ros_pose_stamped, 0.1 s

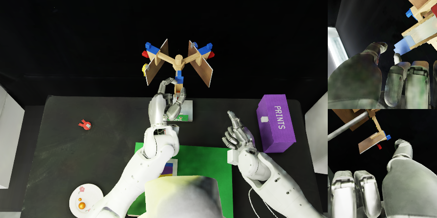R 534 -182 204, 68 68 27, -47 12 88, 93, tips -62 -45 199, -60 -153 199, -22 -77 99, -1 -79 92, 17 -86 81. L 585 6 337, 72 -69 6, 69 72 6, 26, tips -45 81 195, -43 114 196, -20 76 100, 0 77 94, 19 84 83. Camera 49 44 1232, 45 1 -90, 2 -100 -1
right_pose: {position: {x: 0.5337, y: -0.1825, z: 0.2041}, orientation: {x: 0.108, y: 0.594, z: 0.654, w: 0.456}}
right_gripper: {position: 0.0930}
right_thumb: {thumb_x: -0.0619, thumb_y: -0.0452, thumb_z: 0.1993}
right_index: {index_x: -0.0603, index_y: -0.1528, index_z: 0.1986}
right_middle: {middle_x: -0.0216, middle_y: -0.0770, middle_z: 0.0995}
right_ring: {ring_x: -0.0012, ring_y: -0.0793, ring_z: 0.0920}
right_little: {little_x: 0.0166, little_y: -0.0856, little_z: 0.0807}
left_pose: {position: {x: 0.5850, y: 0.0057, z: 0.3370}, orientation: {x: 0.275, y: 0.630, z: -0.251, w: 0.682}}
left_gripper: {position: 0.0263}
left_thumb: {thumb_x: -0.0449, thumb_y: 0.0807, thumb_z: 0.1954}
left_index: {index_x: -0.0432, index_y: 0.1142, index_z: 0.1957}
left_middle: {middle_x: -0.0203, middle_y: 0.0758, middle_z: 0.1000}
left_ring: {ring_x: -0.0001, ring_y: 0.0775, ring_z: 0.0939}
left_little: {little_x: 0.0188, little_y: 0.0844, little_z: 0.0831}

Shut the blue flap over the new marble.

right_pose: {position: {x: 0.5337, y: -0.1824, z: 0.2042}, orientation: {x: 0.108, y: 0.594, z: 0.654, w: 0.456}}
right_gripper: {position: 0.0945}
right_thumb: {thumb_x: -0.0618, thumb_y: -0.0458, thumb_z: 0.1995}
right_index: {index_x: -0.0601, index_y: -0.1523, index_z: 0.1987}
left_pose: {position: {x: 0.5903, y: 0.0249, z: 0.3748}, orientation: {x: 0.337, y: 0.584, z: -0.250, w: 0.695}}
left_gripper: {position: 0.0285}
left_thumb: {thumb_x: -0.0445, thumb_y: 0.0813, thumb_z: 0.1951}
left_index: {index_x: -0.0430, index_y: 0.1136, index_z: 0.1955}
left_middle: {middle_x: -0.0204, middle_y: 0.0760, middle_z: 0.0999}
left_ring: {ring_x: -0.0001, ring_y: 0.0775, ring_z: 0.0938}
left_little: {little_x: 0.0187, little_y: 0.0845, little_z: 0.0830}
